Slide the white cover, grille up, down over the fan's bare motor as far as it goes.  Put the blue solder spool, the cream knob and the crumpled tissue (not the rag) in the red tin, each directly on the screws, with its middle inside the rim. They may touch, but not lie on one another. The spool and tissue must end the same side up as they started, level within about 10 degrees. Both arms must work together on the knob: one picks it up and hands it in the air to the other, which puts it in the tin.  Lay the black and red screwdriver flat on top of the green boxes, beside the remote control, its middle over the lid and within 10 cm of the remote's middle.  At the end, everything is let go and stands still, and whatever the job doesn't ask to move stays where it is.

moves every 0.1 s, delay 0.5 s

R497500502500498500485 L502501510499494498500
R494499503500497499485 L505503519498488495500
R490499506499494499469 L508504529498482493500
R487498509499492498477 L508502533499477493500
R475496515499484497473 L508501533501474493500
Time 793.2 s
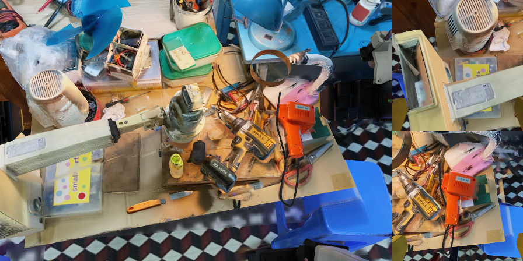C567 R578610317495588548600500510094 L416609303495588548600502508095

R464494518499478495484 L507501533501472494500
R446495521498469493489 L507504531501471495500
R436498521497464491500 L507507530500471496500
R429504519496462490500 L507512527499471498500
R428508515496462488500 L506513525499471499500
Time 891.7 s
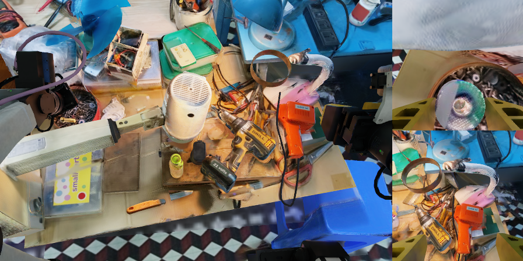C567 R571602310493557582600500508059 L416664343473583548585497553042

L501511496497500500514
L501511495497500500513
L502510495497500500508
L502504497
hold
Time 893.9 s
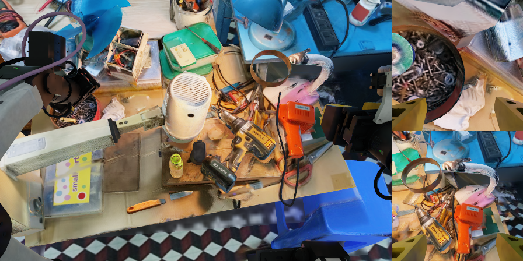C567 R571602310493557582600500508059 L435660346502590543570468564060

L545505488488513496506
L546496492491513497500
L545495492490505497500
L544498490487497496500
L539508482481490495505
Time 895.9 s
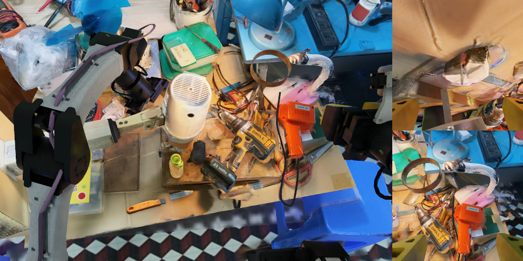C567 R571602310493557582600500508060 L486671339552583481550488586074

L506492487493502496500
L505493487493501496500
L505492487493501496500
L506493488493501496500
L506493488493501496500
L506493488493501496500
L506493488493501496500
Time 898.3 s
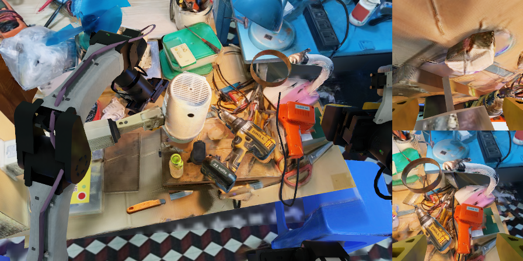C567 R571602310493557582600500508060 L488669337555580478550489586074

L502520498501505505500
L500521496500503504500
L501523495499502503500
L501519493498502503500
L501514494499502502500
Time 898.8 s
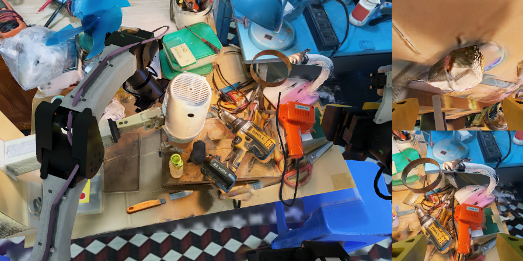C567 R571602310493557582600500508060 L492675340549584477559488580074

L501508495499502502495
L501506494499502502495
L501504494499502502495
L501504494499502502495
L501504494499502502495
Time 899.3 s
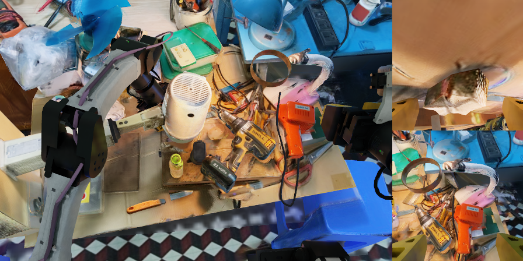C567 R571602310493557582600500508060 L492680341548585477560488579074

L501504493498502502495
L500504494498501502495
L500504494498501502495
L499504494498501502495
L499504494498501502495
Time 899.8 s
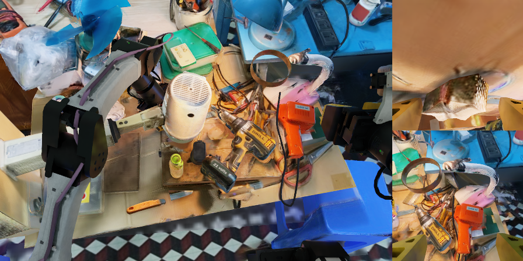C567 R571602310493557582600500508060 L492681341548585477560487579066

L499504494498501502495
L499504494498501502495
L499504494498501502495
L500504495498501502495
L500503495499501502495
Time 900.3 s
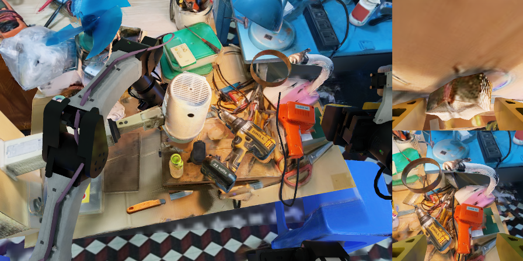C567 R571602310493557582600500508060 L492681341547585477561487578058

L500502496499500501495
L499502497499500501495
L499501496499500501495
L499501496499500501495
L499501496498500501495
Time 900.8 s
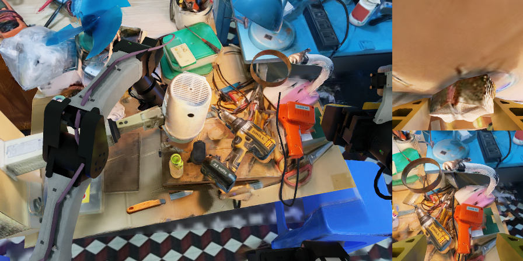C567 R571602310493557582600500508060 L492682340547585476561488578050

L498496497499500501508
L498490498
L497485498
L497480499
L497482500
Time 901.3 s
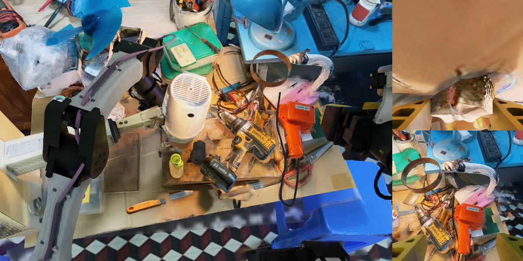C567 R571602310493557582600500508060 L492682340547585476561488578048

L498487501
L498492500
L498493500
L499493502
L499493502
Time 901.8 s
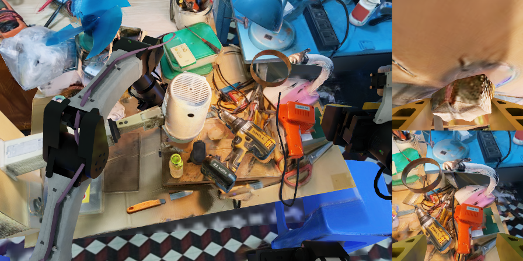C567 R571602310493557582600500508060 L492679340546586476562489578046

L499493502
L499493502
L499494502
L499493502
L499493503
L499493502
L499493502
L499493503
L499493503
L499494502
L499493503
L499494503
L499493503
L499494503
L499494503
L499493503
L499493503
L499493503
L500494503
L493490498499495500500
L486486493496490502500
L481482489494487503500
L479470493496484503500
L473469499501483507500
L469473502504484512500
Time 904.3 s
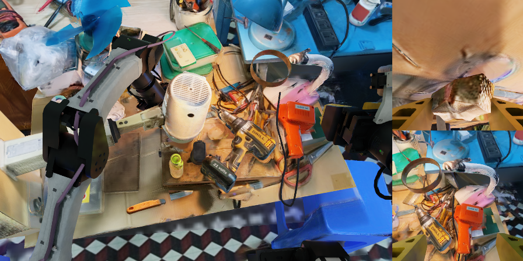C567 R571602310493557582600500508060 L492679339545585474562490578046

L466478510510485519500
L464481516514486524500
L461482518515485527500
L460482518516483528500
L460480518516480527500
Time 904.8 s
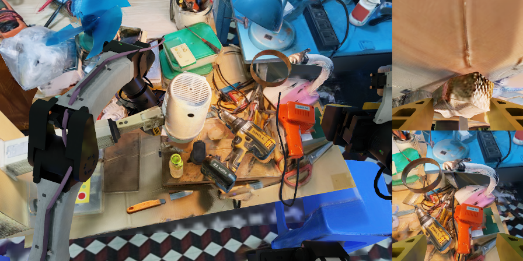C567 R571602310493557582600500508060 L485678332542586471552503585046

L459478519517477526500
L459475520518475523500
L459473520519473521500
L459469519519470517500
L460465519519468513500
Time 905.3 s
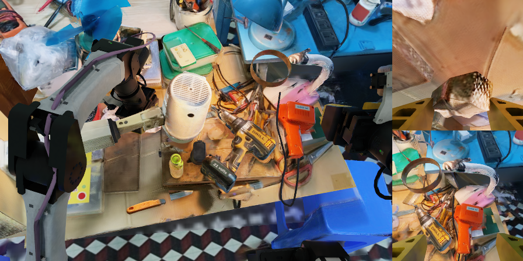C567 R571602310493557582600500508060 L473677334519597485538507592046

L457460515516468506500
L455457511514468500500
L449458500507470492500
L448460490502472485500
L451464494503475479500
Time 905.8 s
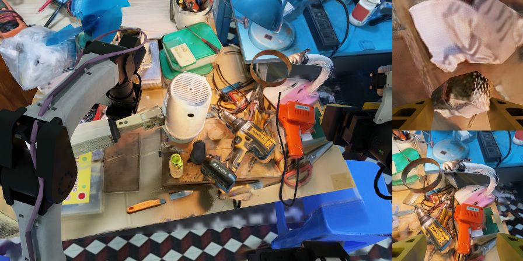C567 R571602310493557582600500508060 L460673338494600500511501599046

L457468501505477476500
L474483507507484480500
L488494510508490484500
L500495509508495489500
L505492507507498493500
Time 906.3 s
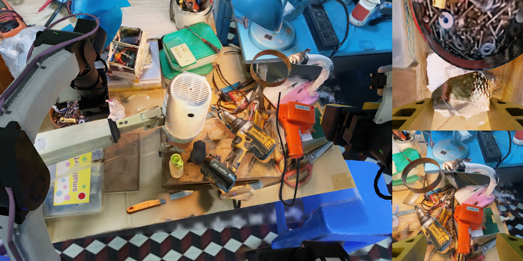C567 R571602310493557582600500508060 L441663340496600506474493596046

L504486508507498495500
L502484507507498497500
L501485506506498498500
L501485505505498498500
L500485504505498498500
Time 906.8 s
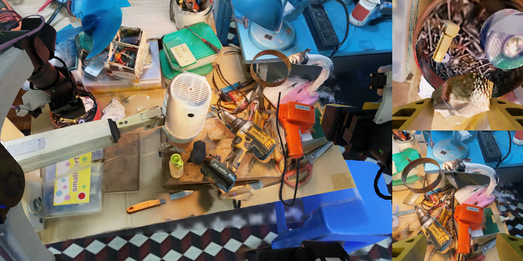C567 R571602310493557582600500508060 L430664340513599508457498590046

L500485504505498498500
L500485503505498499500
L500485504505498499500
L500485503505498499500
L500485503505498499500
